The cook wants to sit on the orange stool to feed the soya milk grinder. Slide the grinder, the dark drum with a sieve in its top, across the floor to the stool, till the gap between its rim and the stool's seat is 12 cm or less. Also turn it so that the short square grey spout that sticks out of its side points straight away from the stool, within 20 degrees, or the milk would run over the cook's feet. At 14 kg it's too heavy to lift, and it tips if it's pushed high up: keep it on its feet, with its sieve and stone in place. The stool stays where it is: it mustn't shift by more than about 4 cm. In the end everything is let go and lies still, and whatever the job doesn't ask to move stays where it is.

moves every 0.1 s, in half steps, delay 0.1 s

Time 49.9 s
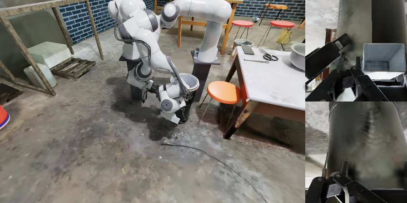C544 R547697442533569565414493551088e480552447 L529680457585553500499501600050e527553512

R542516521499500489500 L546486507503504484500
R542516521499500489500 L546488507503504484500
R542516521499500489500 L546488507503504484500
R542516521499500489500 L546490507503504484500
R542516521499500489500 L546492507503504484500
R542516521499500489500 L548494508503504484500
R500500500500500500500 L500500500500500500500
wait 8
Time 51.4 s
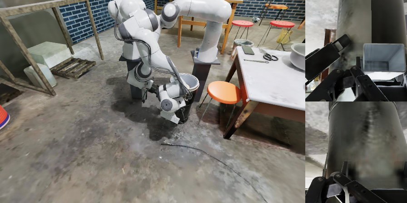C544 R547696442533569565414492551088e481552447 L529680457585553501498501600050e527553512

hold
hold
hold
hold
hold
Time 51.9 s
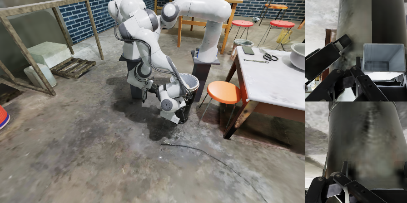C544 R547696442532569565414492551088e481552447 L529680457585553500499502600050e527553513

hold
R491482478 L468480500501500498537
R479460457 L435462499501500498537
R468442434 L401446500501500498534
R455430417 L379440503500500500524
R444428405 L368444501500498500515
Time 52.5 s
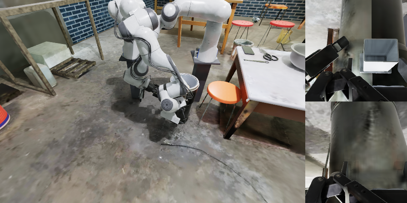C544 R546691437532569565414493550088e480549447 L519675457585553499500501600082e527555511

R436432404 L368450495501498498505
R448454429 L408468490
R460476457 L446488486
R471494479 L475500487494496498500
R478502490 L488502492494496498500
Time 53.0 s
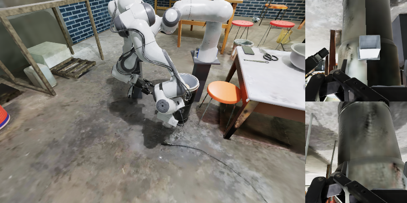C544 R541682426534568565415493552088e476544446 L504669457585553500501499600087e528560504

R480504491 L491496497494496498500
R478504490 L488490498494496500500
R481504489 L486488497
R482504490 L489490501
R490502492 L495494502
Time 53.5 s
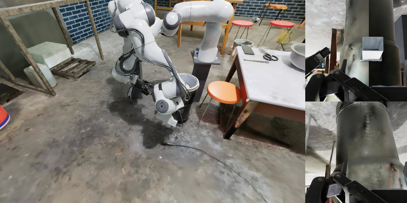C544 R539682425533568565414493551088e476544446 L503669456585553499500502600087e529563501

R496502494 L498496506
L500496506
R504504501 L500496506
R506504502 L501494504
R506502502 L501496503
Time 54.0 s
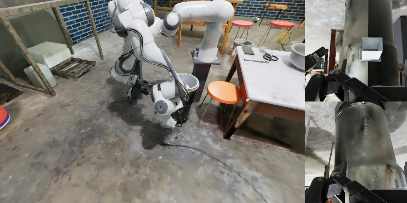C544 R538683424532569565414493550088e475545445 L502669456585553500499502600087e529563500

R506500500 L504496501
L504498499
L506498500
L506500500
hold
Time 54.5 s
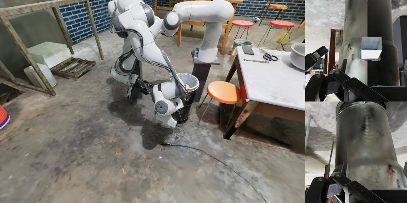C544 R539683424533568565414493550088e475545445 L503668456585553500499502600087e529563501

hold
hold
hold
hold
hold
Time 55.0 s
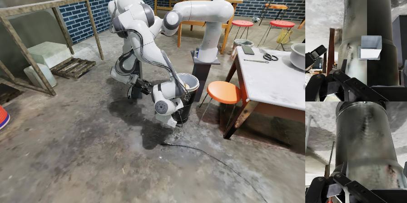C544 R539683424533568565414493550088e475545445 L503668457585553501498502600087e529562501

hold
L497502497
L499502496
hold
hold
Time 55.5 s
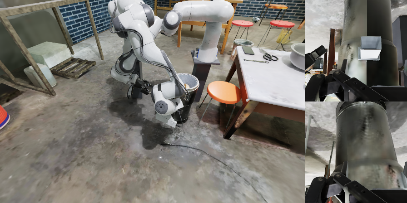C544 R539683424533568565414493550088e475545445 L503668457585553500499502600087e529562501

hold
hold
hold
hold
hold
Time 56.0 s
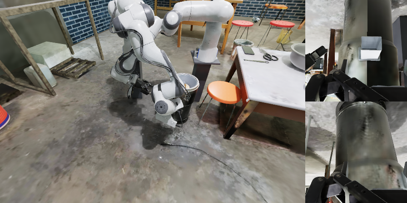C544 R539683424533568565414493551088e475545445 L503668457585553500499502600087e529562501

hold
hold
hold
hold
hold
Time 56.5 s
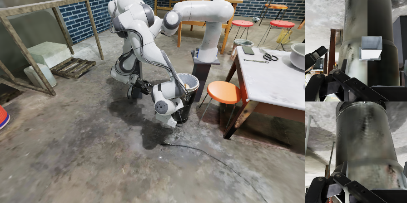C544 R539683424533568565414493551088e475545445 L503668456585553500499502600087e529562501

hold
hold
hold
hold
hold
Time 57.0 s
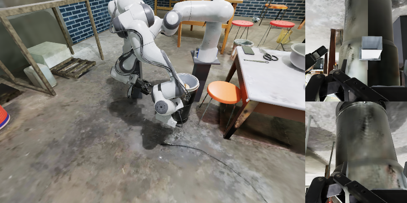C544 R539683424533568565414493551088e475545445 L503668456585553500499502600087e529562501

done
